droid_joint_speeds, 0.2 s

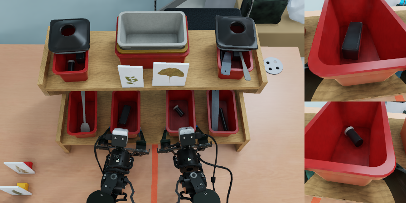R joints 1 8 -23 76 13 -14 2, 369 -89 139, 95 12 -29, 12 -99 0, 75. L joints 0 -8 24 77 -12 16 -1, 366 82 136, 95 -11 -30, -12 -99 -1, 74. Camera 25 -3 1019, 45 0 -90, 0 -100 0

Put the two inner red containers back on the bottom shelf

[0.03, -0.05, -0.01, -0.28, 0.00, 0.02, 0.25, 0.00, -0.03, 0.04, 0.00, -0.25, -0.02, -0.05, -0.24, 0.00]
